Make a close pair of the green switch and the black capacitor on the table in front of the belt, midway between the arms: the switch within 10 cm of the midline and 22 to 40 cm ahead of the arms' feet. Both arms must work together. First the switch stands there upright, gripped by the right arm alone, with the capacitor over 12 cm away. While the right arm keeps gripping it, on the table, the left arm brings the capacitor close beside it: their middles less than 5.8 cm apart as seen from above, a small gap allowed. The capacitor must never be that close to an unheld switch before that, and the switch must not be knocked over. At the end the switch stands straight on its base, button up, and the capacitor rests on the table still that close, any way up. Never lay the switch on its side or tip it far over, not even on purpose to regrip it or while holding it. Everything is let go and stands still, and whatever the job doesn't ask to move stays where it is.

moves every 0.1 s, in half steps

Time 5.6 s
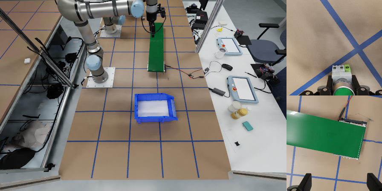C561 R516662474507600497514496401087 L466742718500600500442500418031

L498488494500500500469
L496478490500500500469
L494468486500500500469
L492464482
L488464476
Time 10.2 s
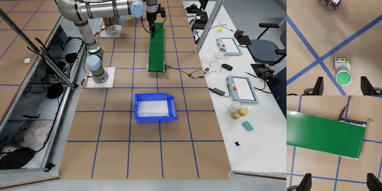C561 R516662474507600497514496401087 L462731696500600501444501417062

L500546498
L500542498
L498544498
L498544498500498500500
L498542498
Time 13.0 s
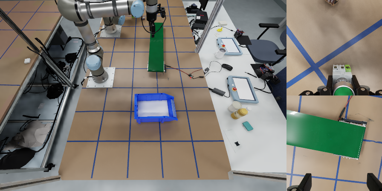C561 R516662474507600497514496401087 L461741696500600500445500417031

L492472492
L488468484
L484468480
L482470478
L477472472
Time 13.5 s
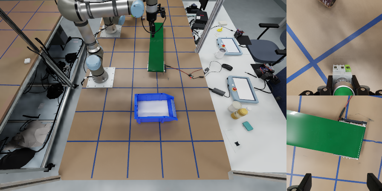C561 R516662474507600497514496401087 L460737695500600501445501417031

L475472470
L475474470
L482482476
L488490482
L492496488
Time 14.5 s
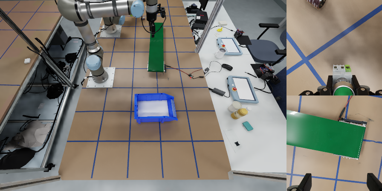C561 R516662474507600497514496401087 L457733690500600500445500417031

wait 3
L504500498
L518500490500502500490
L537502473500508500490
L561502453500512500490
L587502430500518500490
L606502406502524500490
L624502380502530500490
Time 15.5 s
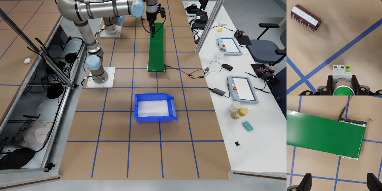C561 R516662474507600497514496401087 L466733682500600500439500421031

L635504349502534500490
L641504321500538500490
L640504291500542500490
L633506261500544500490
L598504310500534500490
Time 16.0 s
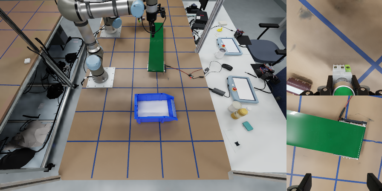C561 R516662474507600497514496401087 L487734655500600500425499434031

L586504290500536500490
L572504269500538500490
L561506233500544500490
L542504283500536500490
L526504263502538500490
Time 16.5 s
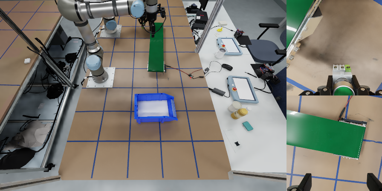C561 R516662474507600497514496401087 L497735621499600499413499451031

L503504250502538500490
L498504300502530498490
L480504276500534498490
L460504265500536498490
L437506243500540498490
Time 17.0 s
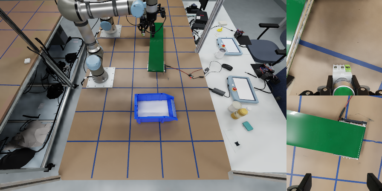C561 R516662474507600497514496401087 L496736591499600500406499465031

L444504295500532500490
L426504295500532500490
L412504304500532498490
L396504302500534498490
L386504308500532498490
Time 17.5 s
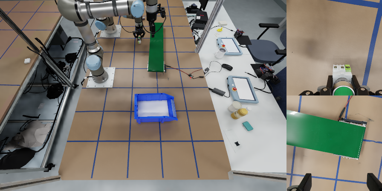C561 R516662474507600497514496401087 L486737558499600500402499482031

L385502326500530498490
L393502352500526498490
L408502384500522500490
L432500417500516500490
L457500447500510500490
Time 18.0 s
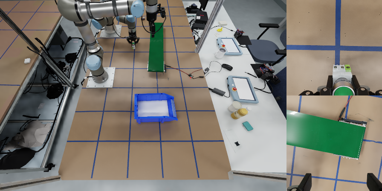C561 R516662474507600497514496401087 L469738535500600500400500497031

L475498468
L488498482
L494498490
L498498494
hold
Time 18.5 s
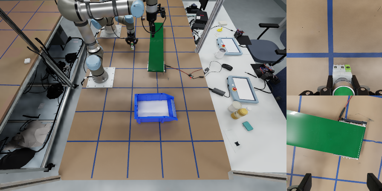C561 R516662474507600497514496401087 L467738532499600500400499499031

hold
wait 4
L500512502
L500524502
L500526502
L500526502
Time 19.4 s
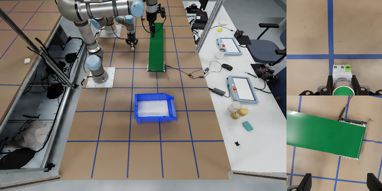C561 R516662474507600497514496401087 L467739531500600500400500499031

L500522502
L500516502
L498512502
L498508502
L498506502
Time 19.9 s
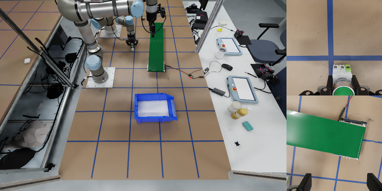C561 R516662474507600497514496401087 L467742531500600500400500499031

L498504502500500500535
L500502502500500500535
L500502502500500500535
L500500502500500500535
L500488502500500500540
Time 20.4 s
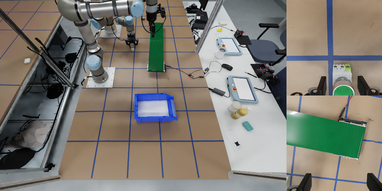C561 R516662474507600497514496401087 L467742532500600500400500499059

L500476502500500500534
L500464500500500500522
L500454500500500500522
L502456498500500498514
L502454498
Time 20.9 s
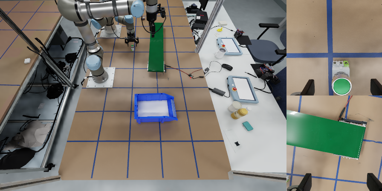C561 R516662474507600497514496401087 L466738532500600500400500499087

L502454498
L502450498
L502448498
L502454498
L502466496
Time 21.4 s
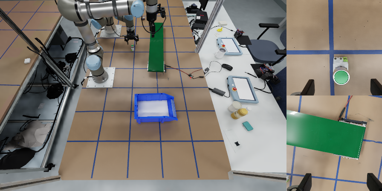C561 R516662474507600497514496401087 L467732532500600501400500499087

L500476496
L500486496
L500490496
L500494498
L502494498
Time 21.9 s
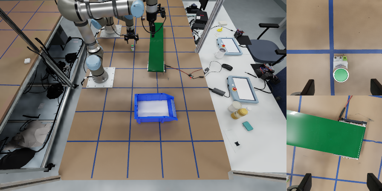C561 R516662474507600497514496401087 L466729532500600501400500499087

L502496498
hold
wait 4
L506502506
L522502520500498502500
L549502543500496502500
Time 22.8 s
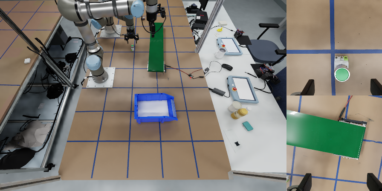C561 R516662474507600497514496401087 L468729532500600500400500499087

L581502572500494502500
L612502608500490502500
L637502643500488502500
L654502683500484500500
L662502721498482500500
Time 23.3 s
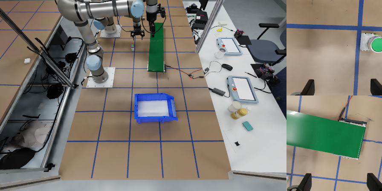C561 R516662474507600497514496401087 L485729549500600500400500494087

L623502682498486500500
L620502710498486500500
L613502738500484500500
L586502696500488500500
L582502732500484500500
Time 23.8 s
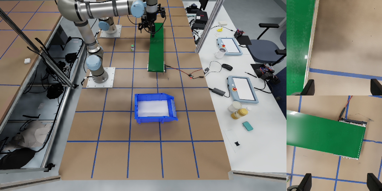C561 R516662474507600497514496401087 L502729578500600500401500486087

L569500765500484500500
L550500715500486500500
L537500749500484500500
L517500770500484500500
L506500720500486500500
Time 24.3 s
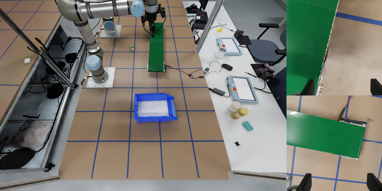C561 R516662474507600497514496401087 L511729617500600500402499478087

L491500742500486500500
L471500751500484500500
L472500701500488500500
L456500711500488500500
L442500707500488500500
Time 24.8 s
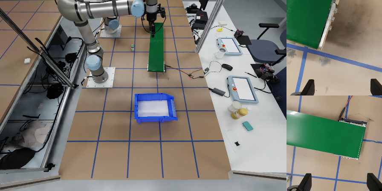C561 R516662474507600497514496401087 L507729651499600500404499471087

L430498707500488500500
L426498693500488498500
L429500663500488498500
L442500621500492498500
L461500579
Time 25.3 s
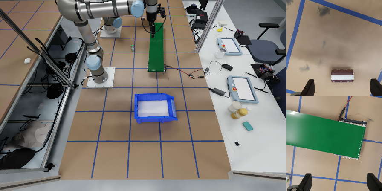C561 R516662474507600497514496401087 L498728677500600500406500465087

L477500544
L488502522
L494502512
L498502506
hold
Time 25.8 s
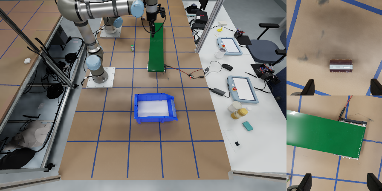C561 R516662474507600497514496401087 L496728681500600500406500465087

hold
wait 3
R500506504502498500500
R502524516504490500500
R505554534508480498500
R503588558514468496500
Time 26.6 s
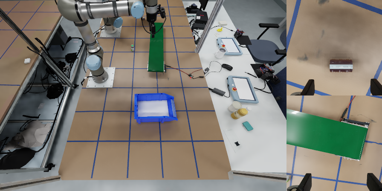C561 R517664476507600499517497402087 L496728681500600500406500465087

R500624580520454494500
R490654602526442492500
R474678619530430489500
R454694631534420485500
R431702637536414481500
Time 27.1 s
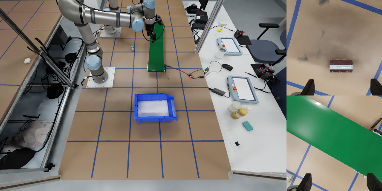C561 R515684489510599512543507410087 L496728681500600500406500465087

R405702640538408477500
R416652608530428481500
R398644604530428477500
R378634598530426475500
R356632601533422471500
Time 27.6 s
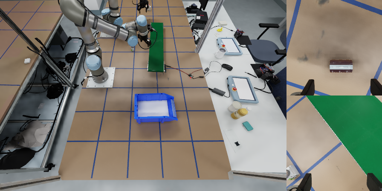C561 R501712509510593535579514440087 L496728681500600500406500465087

R336624597533420467500
R326608587533422465500
R327588575531430467500
R341568559527438469500
R365550545524450474500
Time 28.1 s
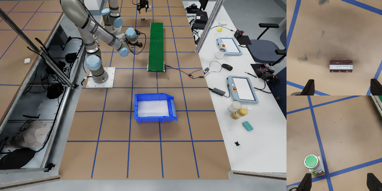C561 R477728521508584554597506477087 L496728681500600500406500465087

R399532532518464482500
R432520519512476488500
R460510511506486494500
R478506506504492496500
R490502502
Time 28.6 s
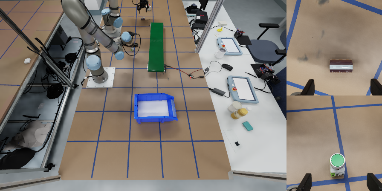C561 R467731525506580560599500489087 L496728681500600500406500465087

R494502502
hold
hold
hold
hold
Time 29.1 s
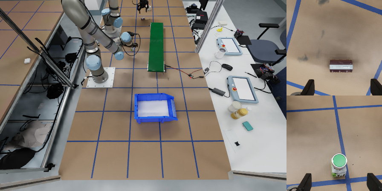C561 R466731525506580560600500490087 L496728681500600500406500465087

hold
R502508506500498500477 L500510500500500500487
R502516512500494500477 L498520500500500500487
R504522518500492500477 L498530498500500500487
R504524520500488500490 L498540498
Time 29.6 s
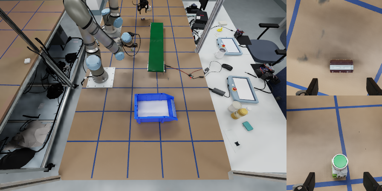C561 R466733526505580560600500492071 L496730681501600500406501465076

R504524520500488500486 L498544496
R504522520500486500500 L498546496
R504520518500486500500 L498546496
R504518518500486500500 L498546496
R502518516500490500500 L498546496
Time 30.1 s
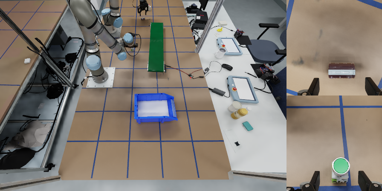C561 R466736529501580560600500499064 L496736681501600500406501465074

R502516514500492500500 L498546496
R502514512 L498546496
R504512512 L498546496
R504510510 L498546496500498502500
R504510510 L498546494
